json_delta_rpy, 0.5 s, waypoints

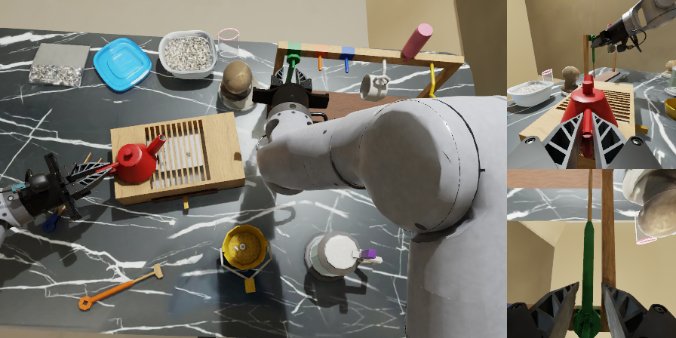R 585 -86 191, 91 -4 -42, 4 100 0, 24. L 387 275 116, 52 -84 -14, -85 -53 0, 9. Camera 164 3 854, 30 -3 -95, 3 -100 4

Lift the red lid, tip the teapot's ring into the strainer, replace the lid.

{"right": {"position": {"x": -42.7, "y": 1.7, "z": 0.0}, "rotation": {"roll": -0.2, "pitch": -0.3, "yaw": -0.5}, "grip": 0.30}, "left": {"position": {"x": -0.7, "y": -0.1, "z": 0.0}, "rotation": {"roll": -0.4, "pitch": 0.3, "yaw": 0.4}, "grip": 0.00}}
